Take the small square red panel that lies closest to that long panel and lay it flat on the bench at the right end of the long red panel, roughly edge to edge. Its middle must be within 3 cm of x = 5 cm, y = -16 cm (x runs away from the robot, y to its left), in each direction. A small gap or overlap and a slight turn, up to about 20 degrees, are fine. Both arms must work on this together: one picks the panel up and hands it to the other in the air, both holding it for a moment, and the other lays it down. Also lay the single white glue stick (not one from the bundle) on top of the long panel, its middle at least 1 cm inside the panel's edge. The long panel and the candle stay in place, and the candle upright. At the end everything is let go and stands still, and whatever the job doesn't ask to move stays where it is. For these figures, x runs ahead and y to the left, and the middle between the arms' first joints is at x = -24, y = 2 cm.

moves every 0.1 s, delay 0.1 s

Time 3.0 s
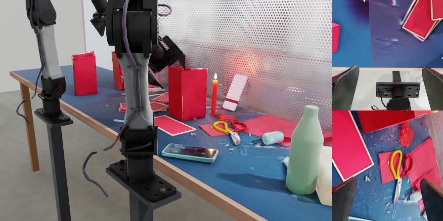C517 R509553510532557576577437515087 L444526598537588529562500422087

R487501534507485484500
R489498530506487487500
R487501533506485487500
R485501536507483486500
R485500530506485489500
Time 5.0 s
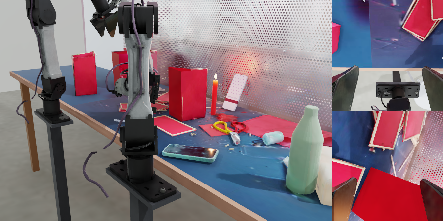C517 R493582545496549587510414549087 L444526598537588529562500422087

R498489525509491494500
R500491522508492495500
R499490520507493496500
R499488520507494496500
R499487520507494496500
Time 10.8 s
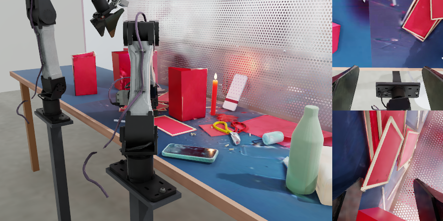C517 R490592563488545589496411545065 L444526598537588529562500422087

R501471500508499499469 L507501490504507499500
R501461503511499499481 L514501481507514497500
R501456504512499499471 L519499473511520495495
R501449507514499499482 L519491473516523492495
R501446509516499500481 L519488475518523490495
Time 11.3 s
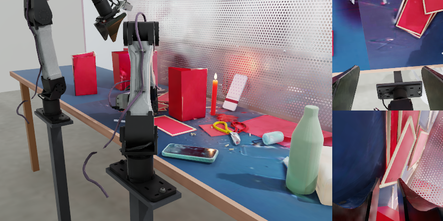C517 R490596560488549586496413549019 L448530591541588525551501414084

R501444510517499500491 L520489477518523490500
R501444510518499500500 L521491479518523490500
R501447509518499500500 L522492480518522490500
R497436506519499500500 L519491484518520490495
R492423504519499500500 L518489487517517490495
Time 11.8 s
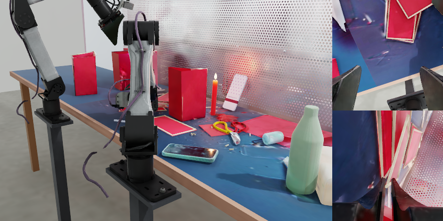C517 R490593560488545588497411545008 L455531578556580523522512403080

R492424505518499500500 L512487496513511491500
R491419504518500499500 L512488496512510492500
R490423498516500499500 L512489494512511491500
R489422492516501499500 L513491488513514491500
R494428494516502499500 L510489492511510492500
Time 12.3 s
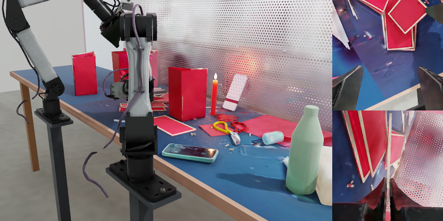C517 R485581559485539591497408539004 L459532573564574521506522403076

R494427493517503499500 L511487493512510491500
R496429487516503499500 L512488492513511490495
R494426478516503500500 L513491488514513490495
R498431483516503500500 L510488493511509491500
R498429483517503500500 L511485494511509490500
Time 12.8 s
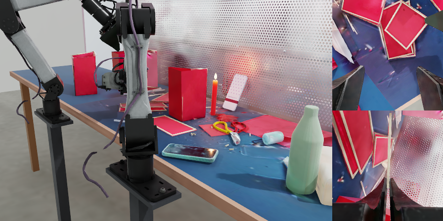C517 R479570554483535592496406535004 L462533567570569517492531405072

R503435477517504500500 L512486494512510489500
R504437466516503500500 L513489488513513489500
R506434462518503500500 L513488487514514488500
R512434461519503500500 L514486488514514487495
R517440460519503501500 L514486489514513487495
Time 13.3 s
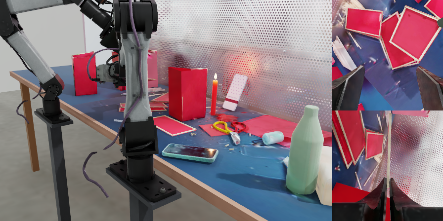C517 R477560542484531594497405530004 L465535562576564512480541411071

R520445460518503501500 L515485489514513486500
R524449461518503501500 L515485488514513486500
R527451461518503500500 L515484488514513485500
R530455461518503500500 L514483488514513485500
R530458462518501500500 L514483488514513485495
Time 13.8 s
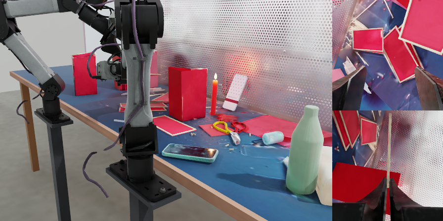C517 R483554526486524596499403524004 L469537555582556505468554422067

R529460463518499500500 L514483487513513484495
R528462463518499499500 L514483487513513484500
R527463463518498498500 L513483486513513483500
R525466463517497498500 L513481486513513483500
R525468464517496497500 L513481485513513483500
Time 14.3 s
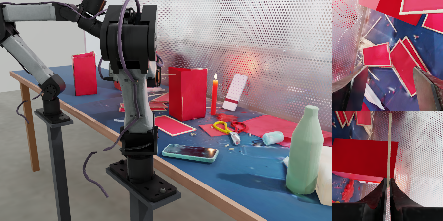C517 R496551512490516598503401516004 L472539550587548498462567436062

R513469475515495496500 L514481483514515481495
R501471486513494495500 L515482480515518479495
R493471495511494495500 L515483477516520478494
R495472496511496495500 L516480474516521476500
R497471496512498495500 L515478472516522475500
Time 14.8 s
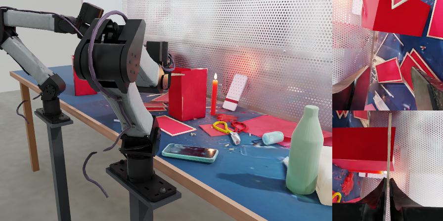C517 R502550505488512598505401513004 L476543544591539489460580455056

R499469496512499494500 L514476472516522473500
R500471496512499494500 L513475473515521472495
R500475497510500495500 L512474472515521471495
R502482499507500496500 L509471478511516476500
R502490499504501498500 L508471479510515476500
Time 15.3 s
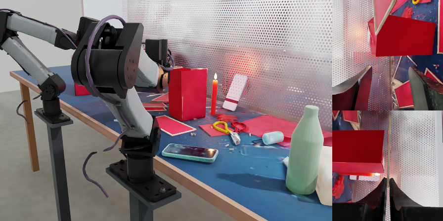C517 R501545504485505599502400505004 L479547537593526473468592478050

R502495500 L507474480510514478500
R501497500 L506481480510514479500
L504481484507511483500
L503478486506510483495
L502477487506509483495
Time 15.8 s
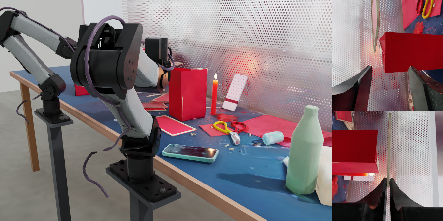C517 R501543504486502599500400502004 L482547532592515463480597491049

L502482487506509483500
L502485487507509484500
L502484488506508484500
L501480491504506486500
L500479494503505488500
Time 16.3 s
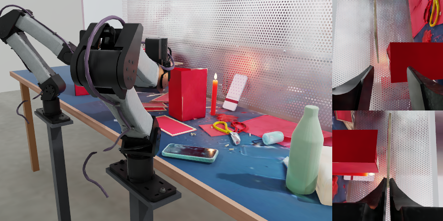C517 R501543504486502599500400502004 L483548528589509456488599498046

L499479496502504489500
L499482496501503491500
L499485497501502493500
L499487497501502494500
L499490498501501495500
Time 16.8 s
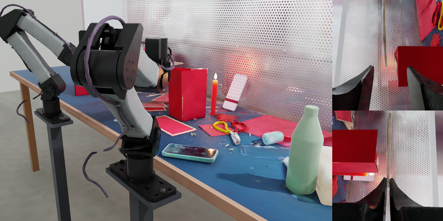C517 R501543504486502599500400502004 L483545527588504454495600499046

L499492499500501496500
L499495499
L499498500
hold
hold
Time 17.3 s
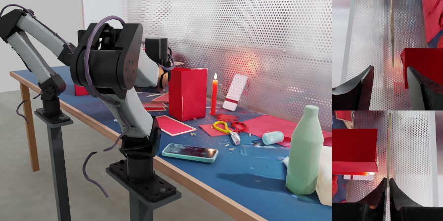C517 R501543504486502599500400502004 L483542527588501453499600500046

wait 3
L510501497
L518501494500501501500
L524501493
L524492492
L520481492500501494500
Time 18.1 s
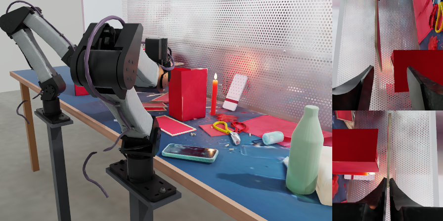C517 R501543504486503599500400503004 L486548526587507452493600501046

L518478494499501493490
L516482496500500494490
L515484495500500495494
L515485495500501496500
L515486494500501496500
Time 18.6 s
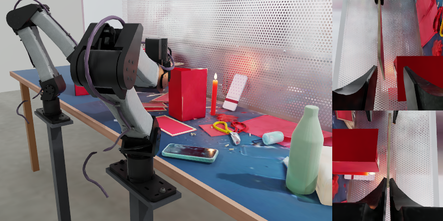C517 R501543504486503599500400503004 L491547524587505451495600500036

L516487495500501496500
L513487495500501497488
L510487495500501497488
L507486496500501496493
L506488496500501497500
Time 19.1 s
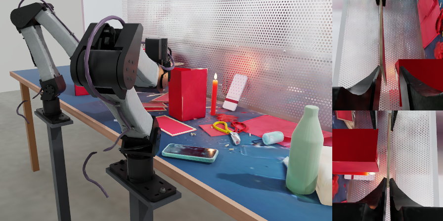C517 R501543504486503599500400503004 L494546524587504451496600500024

L506489496
L506490496
L505491496500500498489
L503496497500500499489
L502498499500500499492
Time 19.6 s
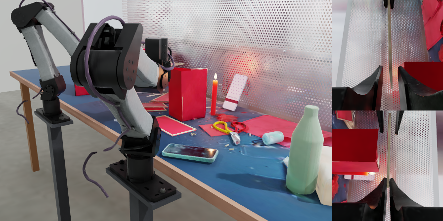C517 R501543504486503599500400503004 L495544523587502450498600500017

L502500502
L501499502
L500498502
L500498502500499500492
L500498502500499500492
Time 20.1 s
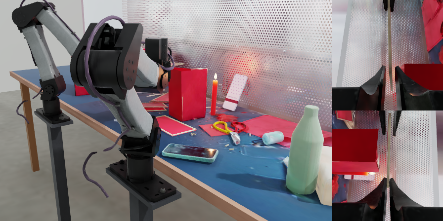C517 R501543504486503599500400503004 L495544522586502450498600500010

L500499502
L500499502
L500499502
hold
L500499500500500500506
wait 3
R500500500500500500517
R500500500500500500517
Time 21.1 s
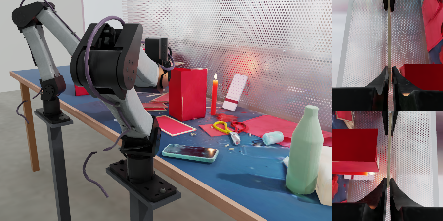C517 R501543504486502599500400503006 L495543522586502450498600500004

R500500500500500500512
L499502501
L499502500
L499502500
R508500499500503500512 L499502500
R517500497500506500512 L499502501
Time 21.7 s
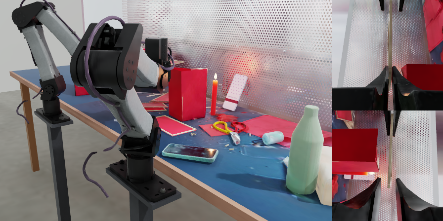C517 R501543504486502599500400503022 L495543522586501450499600500004

R530500494500510500516 L499503500
R541500490500514500509 L499503500
R544500488500515500505 L499503500
R542500486500515500515 L505512490502502503500
R540500484500515500515 L511521480505503505500
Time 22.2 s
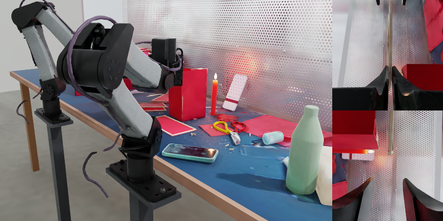C517 R515543501504502600501400502043 L495543522586501450499600500004

R540500483500515500510 L516529471507505507500
R528500487500510500500 L515526476506504506500
R528500485500511500515 L517526480507503506500
R530500483500512500515 L520527480507503506500
R536500478500514500510 L524533475508504507500
